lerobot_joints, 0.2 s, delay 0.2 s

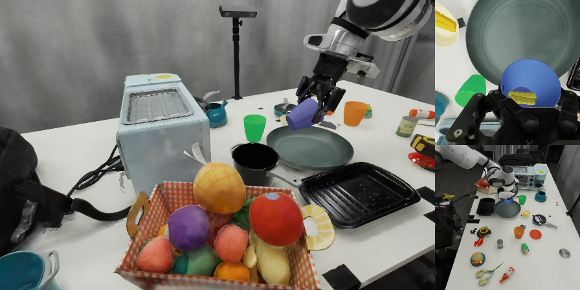R joints -35 44 30 -99 -2 142 -78, 688 -33 126, 11 32 -94, -92 38 1, 74. Camera 398 512 386, 68 -52 -52, -62 -78 -4
{"j1.pos": -34.5, "j2.pos": 43.8, "j3.pos": 30.5, "j4.pos": -98.7, "j5.pos": -1.9, "j6.pos": 142.2, "j7.pos": -77.7, "grip.pos": 85}

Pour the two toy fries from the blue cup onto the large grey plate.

{"j1.pos": -45.7, "j2.pos": 50.4, "j3.pos": 41.5, "j4.pos": -102.1, "j5.pos": 6.4, "j6.pos": 148.5, "j7.pos": -90.4, "grip.pos": 39}
